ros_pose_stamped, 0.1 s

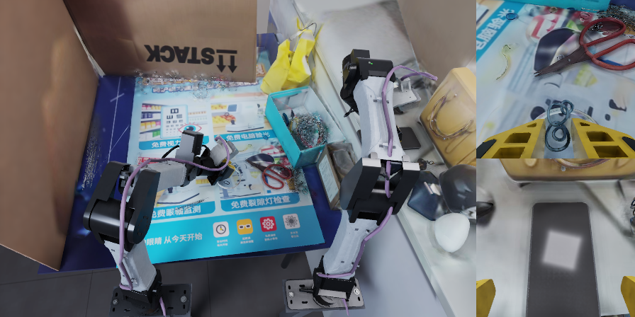R 364 -404 266, 2 -73 -69, -100 -5 2, 94. L 378 11 61, 37 -71 -60, -88 -47 2, 18. Camera -114 12 837, 56 -3 -83, -4 -100 1
right_pose: {position: {x: 0.3639, y: -0.4041, z: 0.2659}, orientation: {x: 0.669, y: -0.629, z: 0.281, w: 0.280}}
right_gripper: {position: 0.0939}
left_pose: {position: {x: 0.3779, y: 0.0114, z: 0.0606}, orientation: {x: 0.770, y: -0.454, z: 0.379, w: 0.239}}
left_gripper: {position: 0.0183}

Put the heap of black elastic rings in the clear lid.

right_pose: {position: {x: 0.3638, y: -0.4039, z: 0.2681}, orientation: {x: 0.667, y: -0.630, z: 0.284, w: 0.277}}
right_gripper: {position: 0.0944}
left_pose: {position: {x: 0.3812, y: 0.0161, z: 0.0413}, orientation: {x: 0.777, y: -0.447, z: 0.380, w: 0.228}}
left_gripper: {position: 0.0000}
